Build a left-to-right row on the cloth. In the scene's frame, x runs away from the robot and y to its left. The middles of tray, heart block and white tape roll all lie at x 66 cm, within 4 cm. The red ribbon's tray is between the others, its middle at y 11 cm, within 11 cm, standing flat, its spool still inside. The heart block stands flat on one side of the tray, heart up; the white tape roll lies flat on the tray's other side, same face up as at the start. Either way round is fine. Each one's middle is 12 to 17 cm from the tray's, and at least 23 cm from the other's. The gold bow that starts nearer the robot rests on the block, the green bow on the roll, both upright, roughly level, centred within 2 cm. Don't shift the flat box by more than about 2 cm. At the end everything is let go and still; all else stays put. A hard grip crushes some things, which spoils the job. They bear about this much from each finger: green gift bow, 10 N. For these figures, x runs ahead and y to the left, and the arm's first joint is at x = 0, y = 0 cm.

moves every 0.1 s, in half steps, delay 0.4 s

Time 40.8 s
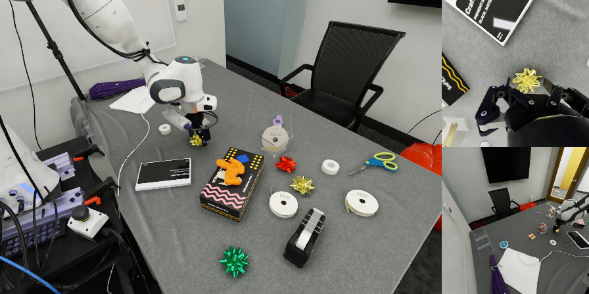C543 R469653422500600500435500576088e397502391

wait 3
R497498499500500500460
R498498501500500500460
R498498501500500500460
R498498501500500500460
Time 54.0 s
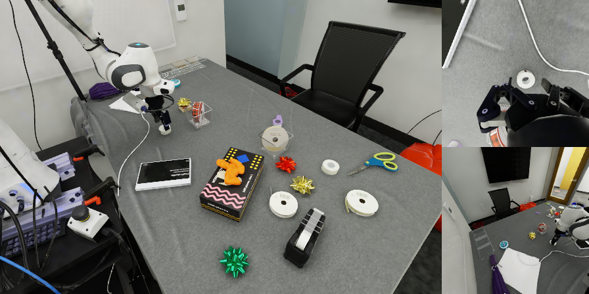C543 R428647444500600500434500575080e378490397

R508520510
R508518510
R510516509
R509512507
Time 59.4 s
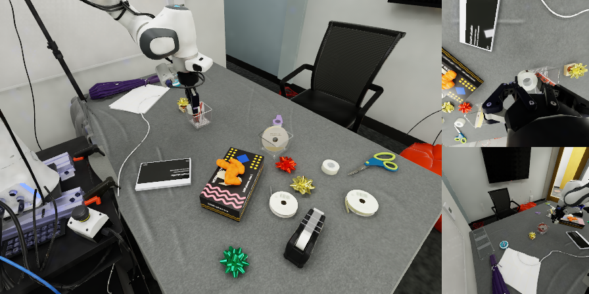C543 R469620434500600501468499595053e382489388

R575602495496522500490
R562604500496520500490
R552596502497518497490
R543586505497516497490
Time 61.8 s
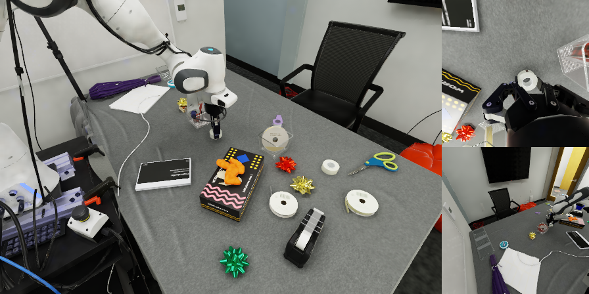C543 R488650430499600501490499599053e401512396

hold
hold
R499498496
R499498496
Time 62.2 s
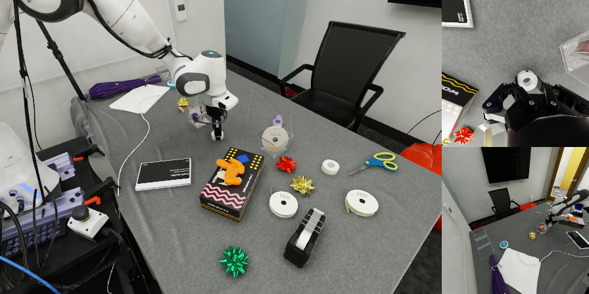C543 R489652431499600501492499600053e402514397

R499498496
R497498497
R497498497
R497498497
R497498497
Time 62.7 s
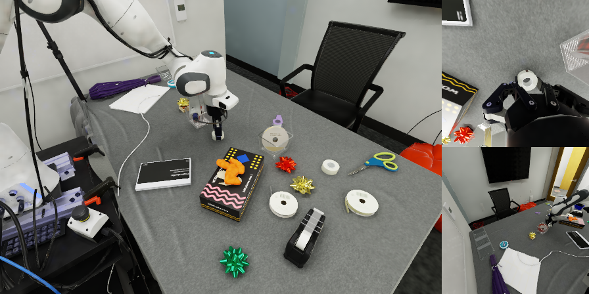C543 R489652431500600500491500600053e403514397

R497498497500500500535
R497498499500500500535
R497496497500500500535
R497496499500500500528
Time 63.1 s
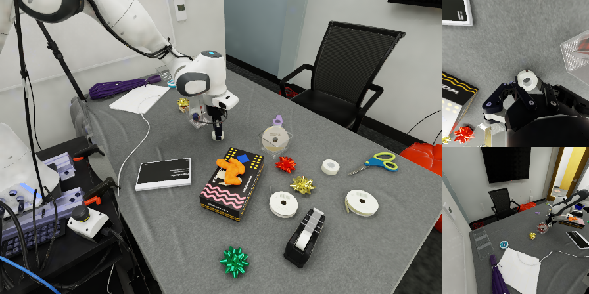C543 R489652431500600500491500600053e403514397

R497496497500500500520
R497496497500500500511
R497472499
R497448499
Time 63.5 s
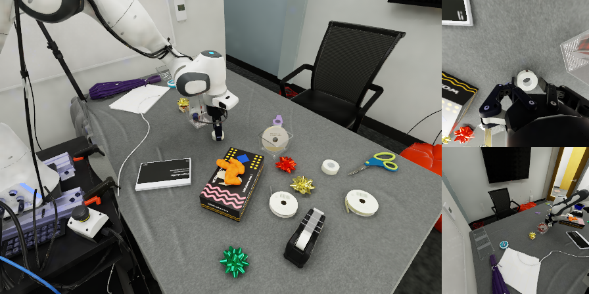C543 R489652431500600500491500600076e402514397

R496406491
R491372482
R488356457499504503500
R484352435
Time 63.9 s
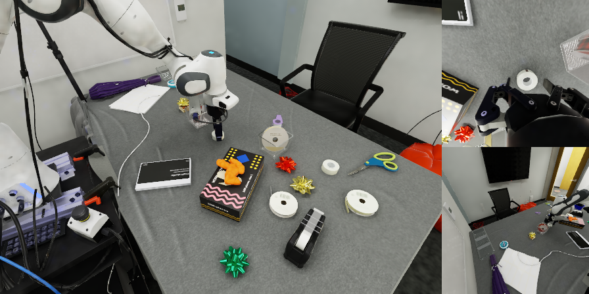C543 R490651431501600500491500600088e402512396

R481386417
R480420407500504504500
R480450403
R481474428
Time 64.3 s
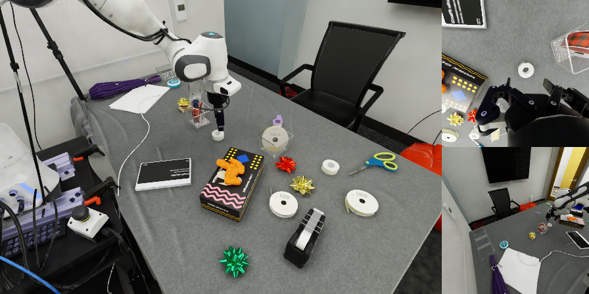C543 R493632427502600500492500600088e397504392

R486488428
R487494428
R491496416501498502500
R493494432
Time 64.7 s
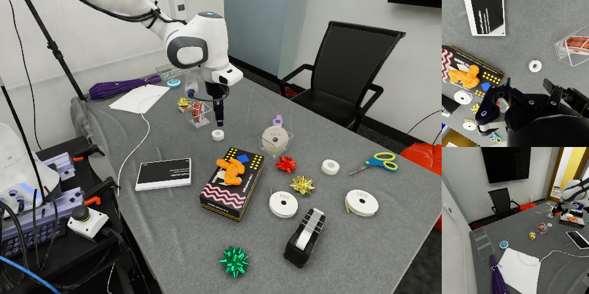C543 R493621413501600500496500600088e393496386

R496494429
R498494428502498499500
R499494419
R499496436
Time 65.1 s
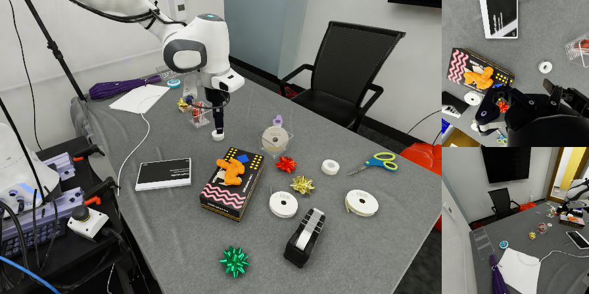C543 R492621402500600499497501600088e392494382

R502496433504498499500
R503496430
R505496419504500499500
R504496437
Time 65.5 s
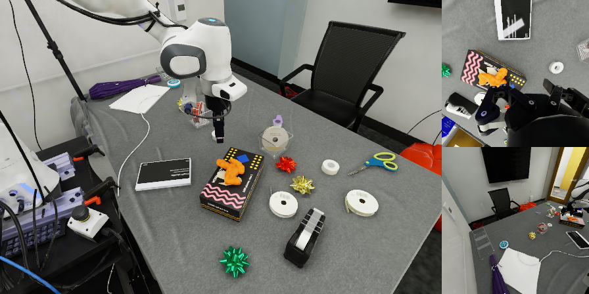C543 R492621390499600498498502600088e393493378

R504496437
R505496434
R506496425506500498500
R505496440506500498500
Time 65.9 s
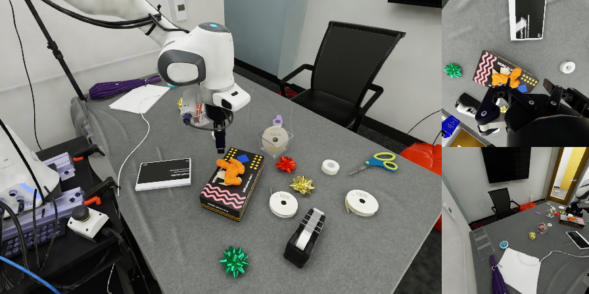C543 R493621377499600498499502600088e393492375

R504496438506500498500
R505496436506500498500
R508496426506500498500
R508498441506500498500
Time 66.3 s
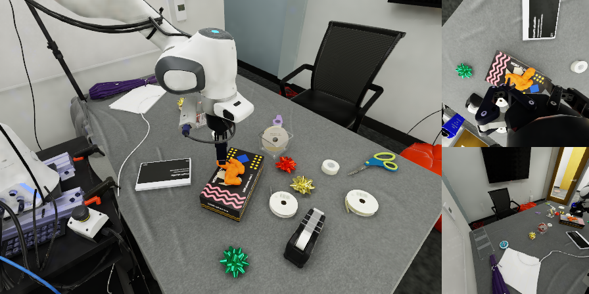C543 R494621367499600497500503600088e394492371

R510498436506500498500
R512500436506500498500
R516500425506500498500
R518502440506498498500
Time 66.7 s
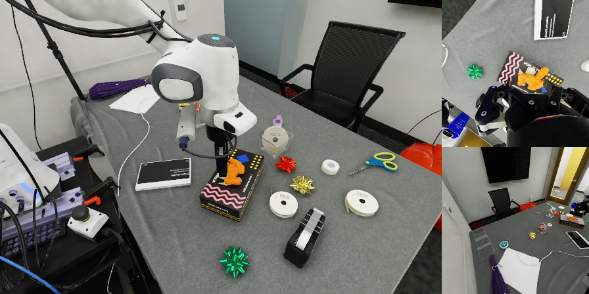C543 R494621354499600497502503600088e394492367

R521504436
R523508431506498498500
R526512422504500499500
R525512437
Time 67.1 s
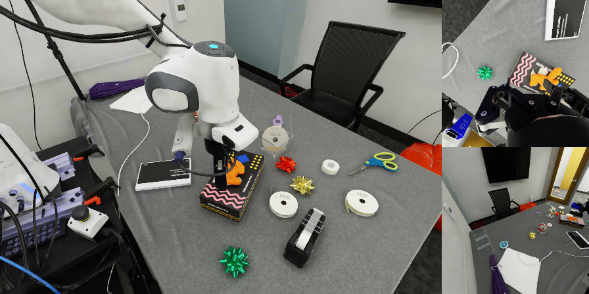C543 R494620342499600498504502600088e395492364

R526514434
R527518432
R528520423504500500500
R527518436
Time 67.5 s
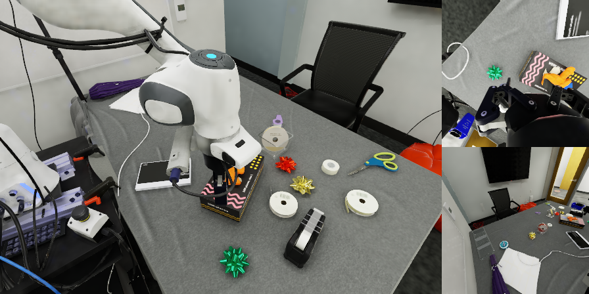C543 R494620331500600498505502600088e396493360

R526522434
R529526435506498500500
R529528435506498500500
R527524453504498500500
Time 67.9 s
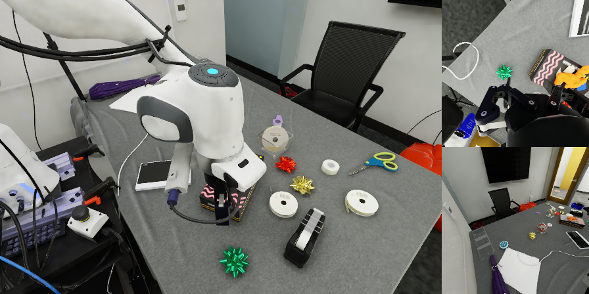C543 R495622319500600498506502600088e399496356

R526528462504496500500
R526530473504496500500
R526530477506496500500
R525526482506496500500
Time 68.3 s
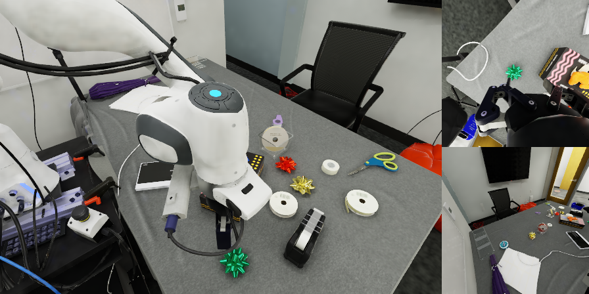C543 R496624309500600498507502600088e401499353

R523526487506496500500
R522526491506496500500
R522526496506498500500
R523522500506498498500
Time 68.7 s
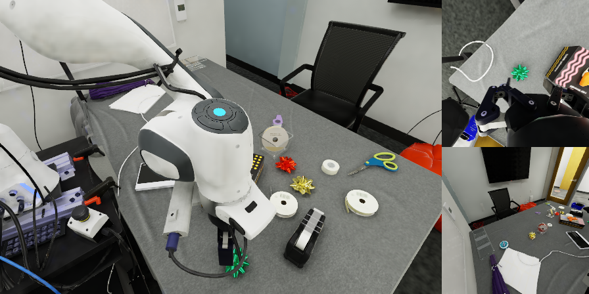C543 R496627304500600497507503600088e404502350

R522522502506496498500
R522522502506496498500
R523522504506496498500
R523522504506496498500
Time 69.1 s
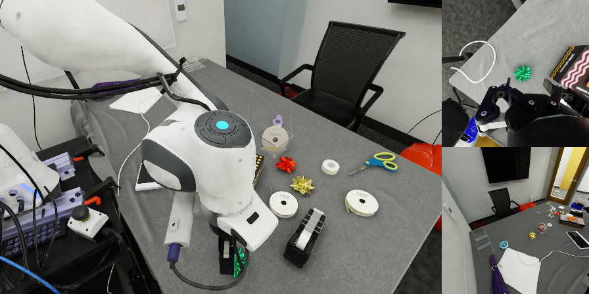C543 R496630302499600497508503600088e405504349

R523518504505496496500
R523514504507496495500
R523510504507498495500
R525508503505498496500
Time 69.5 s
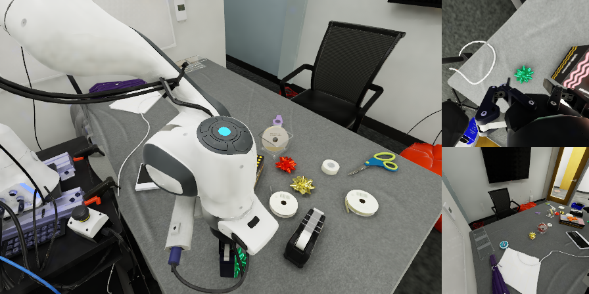C543 R496632301498600497507503600088e406505349

R525508503505496496500
R524508506505496496500
R519510506
R513508501
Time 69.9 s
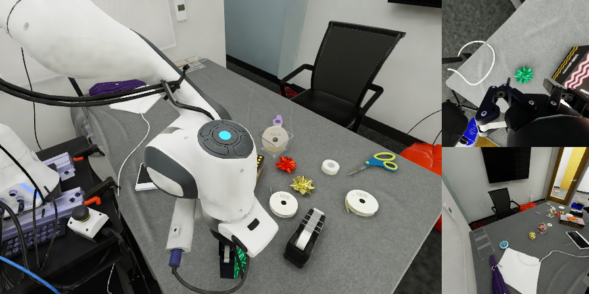C543 R496632301498600498508502600088e406506349

R506504500
hold
hold
R497496503
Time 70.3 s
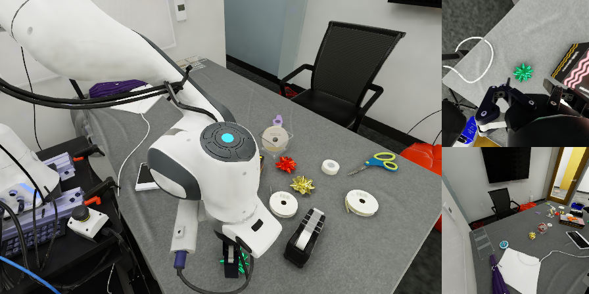C543 R499633302500600500506500600088e407507348

R497496503
R494498502
R494498502
R496498501
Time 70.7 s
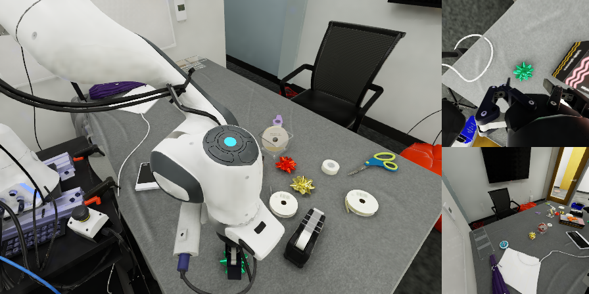C543 R499634302500600500506500600088e408508348

R496498501
R496496501
R498496501
R499516498500508500500
R501536497500516500500
R500560496500524500500
R502574495498528501500
R507574491496526500500
R514566491495518498500
R518556491494512496500
R520546490496508495500
